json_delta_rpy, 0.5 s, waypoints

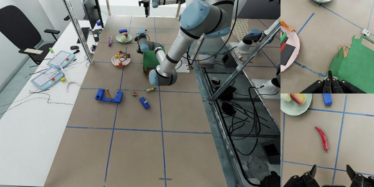R 348 -746 201, -7 2 -100, 12 -99 -3, 88. L 390 -38 115, -3 -32 -95, -89 -41 17, 0. Camera 388 1115 996, 1 -56 -83, -100 -3 1

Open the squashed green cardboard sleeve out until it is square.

{"left": {"position": {"x": -6.6, "y": 0.2, "z": 0.2}, "rotation": {"roll": 0.1, "pitch": 1.3, "yaw": 2.3}}}
